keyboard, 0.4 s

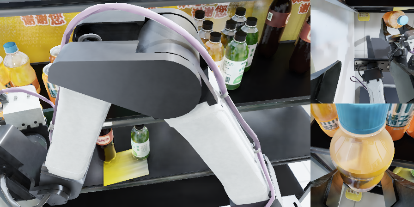R -264 441 376, -36 18 91, 93 8 36, 61. L -359 175 300, -9 89 45, 98 0 18, 87. Camera 486, 0 69 73, 100 0 0

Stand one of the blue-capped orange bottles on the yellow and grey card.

R> d12 f61 w2 k1 e3 l1 x41
